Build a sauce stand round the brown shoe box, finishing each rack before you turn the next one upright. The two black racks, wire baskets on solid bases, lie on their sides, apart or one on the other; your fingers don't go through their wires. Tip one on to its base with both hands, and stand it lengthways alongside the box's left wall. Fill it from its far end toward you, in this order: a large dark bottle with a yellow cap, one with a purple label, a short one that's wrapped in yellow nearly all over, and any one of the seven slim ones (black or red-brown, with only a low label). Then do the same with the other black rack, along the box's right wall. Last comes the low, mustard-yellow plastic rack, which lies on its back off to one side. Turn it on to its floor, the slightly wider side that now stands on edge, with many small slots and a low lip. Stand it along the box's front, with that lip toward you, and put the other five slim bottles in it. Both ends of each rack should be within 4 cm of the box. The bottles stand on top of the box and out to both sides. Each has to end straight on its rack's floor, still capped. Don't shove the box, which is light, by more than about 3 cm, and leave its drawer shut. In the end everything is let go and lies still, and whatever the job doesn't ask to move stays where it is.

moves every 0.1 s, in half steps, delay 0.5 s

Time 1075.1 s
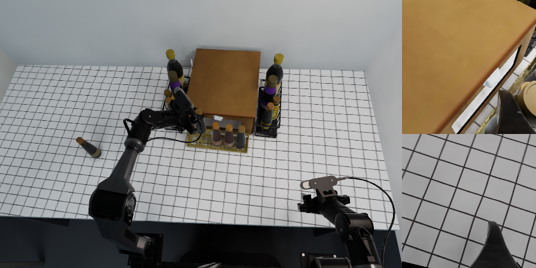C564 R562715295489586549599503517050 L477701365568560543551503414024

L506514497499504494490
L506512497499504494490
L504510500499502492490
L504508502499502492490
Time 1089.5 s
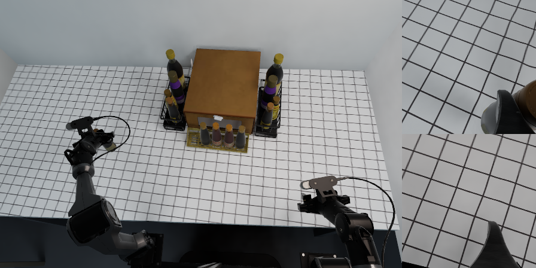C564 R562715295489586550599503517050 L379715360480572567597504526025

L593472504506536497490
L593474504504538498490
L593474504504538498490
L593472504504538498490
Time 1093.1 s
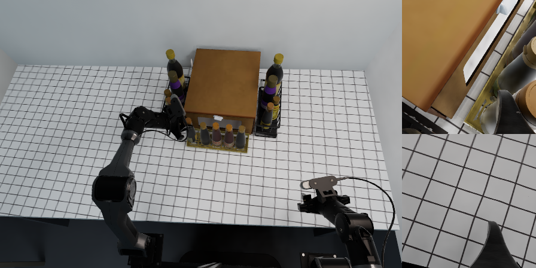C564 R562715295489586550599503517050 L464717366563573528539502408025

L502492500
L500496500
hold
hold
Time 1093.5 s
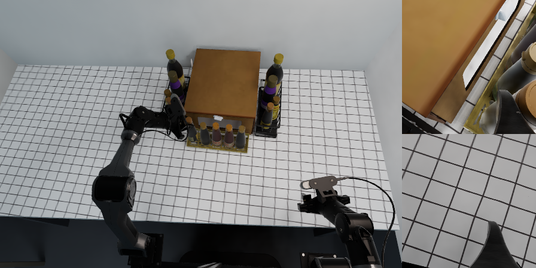C564 R562715295489586550599503517050 L465717366564571528539502408025

hold
L498514500
L498528500
L498536500
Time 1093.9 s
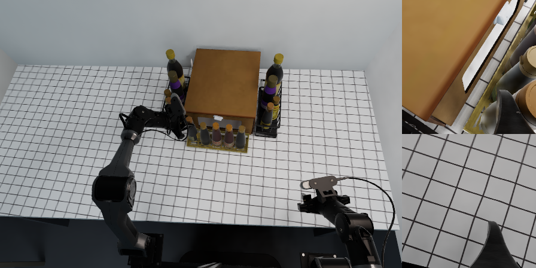C564 R562715295489586550599503517050 L466716366565571528538502408025

L498540502
L497538506
L497536506
L494534505
L496534502
L496534502
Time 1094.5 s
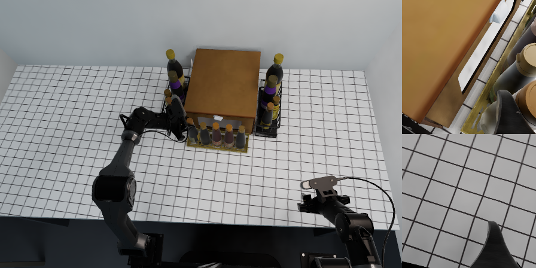C564 R562715295489586550599503517050 L466718365566570527537502407025

L496530502
L496524502
L496518500
L496516500
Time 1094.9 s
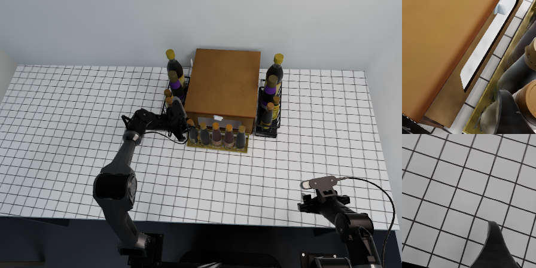C564 R562715295489586550599503517050 L466721366566570528537502407025

L498516500
L498516500
L498514498
L498508498
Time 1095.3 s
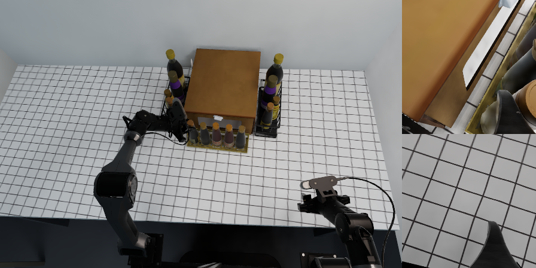C564 R562715295489586550599503517050 L466723366566570528537503407025

hold
hold
hold
hold
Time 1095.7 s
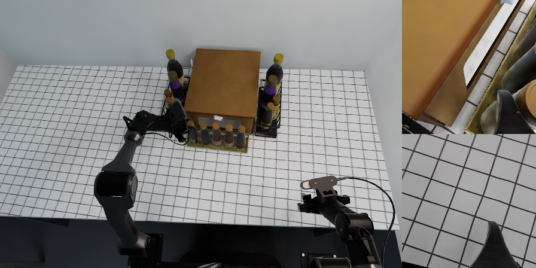C564 R562715295489586550599503517050 L466724366565570528537502407025

L500502500500500500536
L500502500500500500536
L498502500500500500529
L498502498500502500510
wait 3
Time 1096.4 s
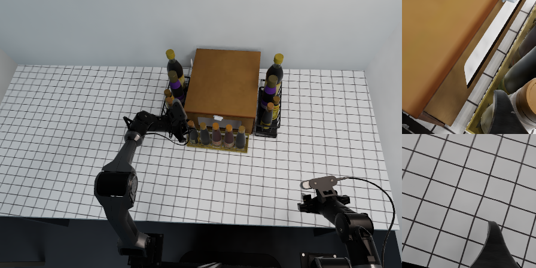C564 R562715295489586550599503517050 L466725367565570528538502408040

L485486492
L468470485
L457456472496494502500
L450450463496490504500
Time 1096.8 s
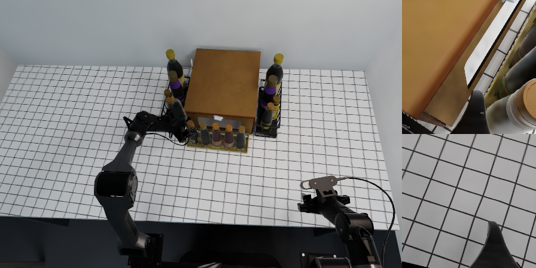C564 R562715295489586550599503517050 L466725367565570529537503407059

L454462449491478509500
L457474438487468511500
L460488432485460514500
L461492434488456515500
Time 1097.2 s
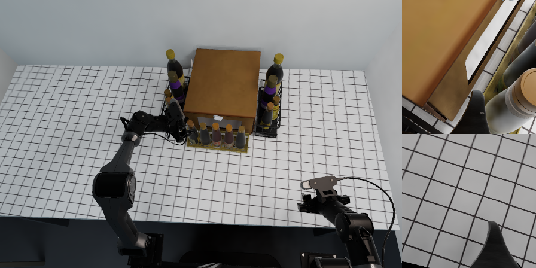C564 R562715295489586550599503517050 L463722366566570529538502408059

L461496434492454515500
L462496432493456513500
L462496432495458511500
L462496432495460511500
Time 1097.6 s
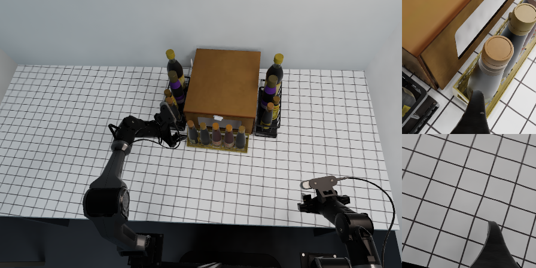C564 R562715295489586550599503517050 L456716357559574532549499413059

L462496432495462509500
L462496430495464509500
L462498430497464508500
L462498430497466508500
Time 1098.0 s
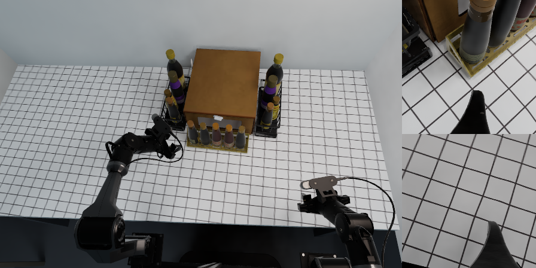C564 R562715295489586550599503517050 L450715345545580540569498428059

L463500436499468506500
L466500445499472506500
L473502453498476504500
L481502472500484504500
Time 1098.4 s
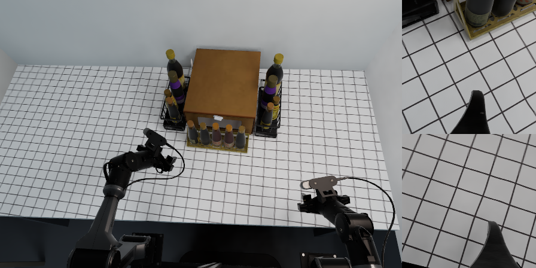C564 R562715295489586550599503517050 L445714332533583545582498443059

L484502478500488504500
L484502480500490504500
L486502479500490504500
L486502481502490504500
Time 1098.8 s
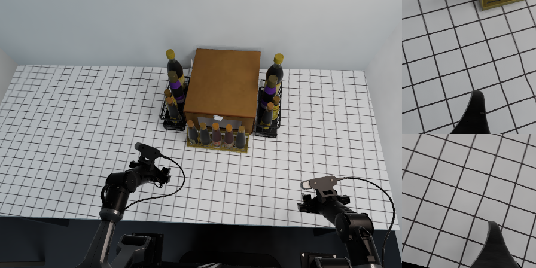C564 R562715295489586550599503517050 L440714321523585548591499459059

L486500485502490504500
L486500485502492504500
L487500487502492504500
L489500487500494504500
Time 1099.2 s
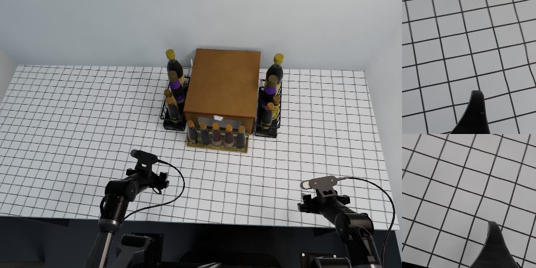C564 R562715295489586550599503517050 L438715317518585549594500466059

L491500493
L494498497
L496498500
L496498500
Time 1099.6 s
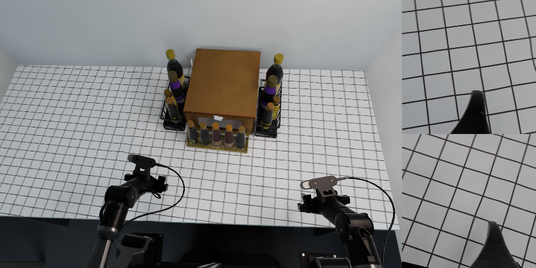C564 R562715295489586550599503517050 L436715314515585551596500471059

L496498502
L496498502
L496498502
hold
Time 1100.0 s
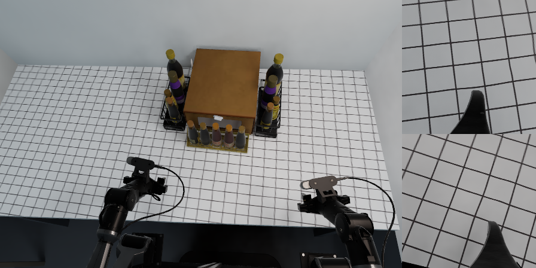C564 R562715295489586550599503517050 L435716313514585550596500473059

hold
hold
hold
hold
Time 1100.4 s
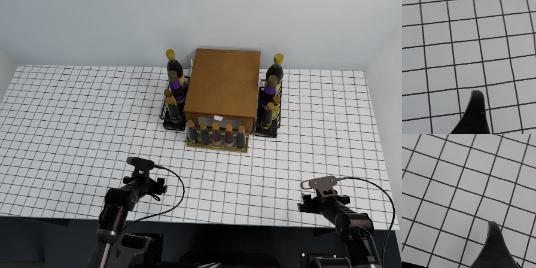C564 R562715295489586550599503517050 L435716313513585550596501473059

hold
hold
hold
hold
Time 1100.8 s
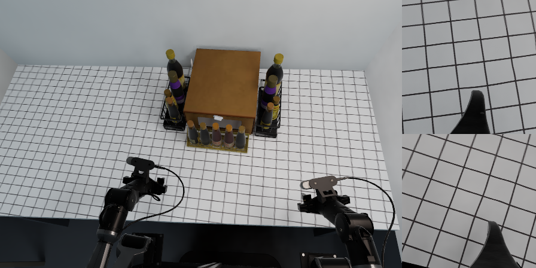C564 R562715295489586550599503517050 L435716313513585550596502473059

hold
hold
hold
hold
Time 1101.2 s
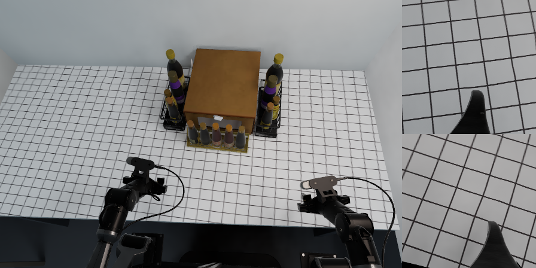C564 R562715295489586550599503517050 L435716313513585550596502473059

done
